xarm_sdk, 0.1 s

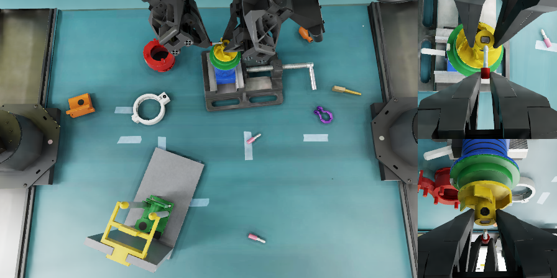R 175 -31 162, -4 51 -86, -100 -7 1, 18. L 174 16 175, -16 -62 -77, -96 -9 27, 7. Camera -142 2 673, 23 2 -97, -1 -100 -2
right.set_servo_cartesian([174.9, -30.6, 162.1, 179.7, 30.7, -86.1])
right.set_gripper_position(201)
left.set_servo_cartesian([174.0, 15.9, 174.6, 160.5, -35.4, -73.2])
left.set_gripper_position(81)

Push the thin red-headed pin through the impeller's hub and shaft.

right.set_servo_cartesian([174.0, -32.5, 155.2, 179.4, 29.6, -85.9])
right.set_gripper_position(61)
left.set_servo_cartesian([179.3, 18.0, 173.4, 160.6, -35.3, -72.9])
left.set_gripper_position(0)
